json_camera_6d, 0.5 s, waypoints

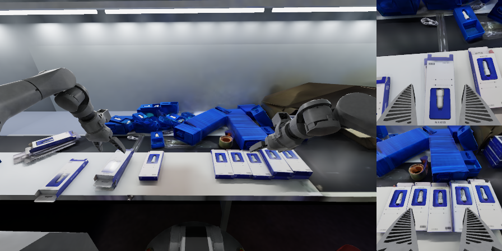R 359 116 711, 4 41 91, 100 1 -4, 119. L -384 126 771, 4 68 73, 100 4 -9, 114. Base. Camera 593, -1 -89 -47
{"right": {"position": [0.359, 0.116, 0.711], "rotation": [0.025, -0.910, 0.414, 0.999, 0.007, -0.044], "gripper": 0.119}, "left": {"position": [-0.384, 0.126, 0.771], "rotation": [0.089, -0.734, 0.673, 0.995, 0.038, -0.089], "gripper": 0.114}, "base": [0.000, 0.000, 0.000]}

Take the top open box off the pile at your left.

{"right": {"position": [0.358, 0.116, 0.712], "rotation": [0.026, -0.911, 0.413, 0.999, 0.008, -0.044], "gripper": 0.119}, "left": {"position": [-0.381, 0.175, 0.780], "rotation": [0.094, -0.733, 0.674, 0.995, 0.039, -0.097], "gripper": 0.114}, "base": [0.000, 0.000, 0.001]}
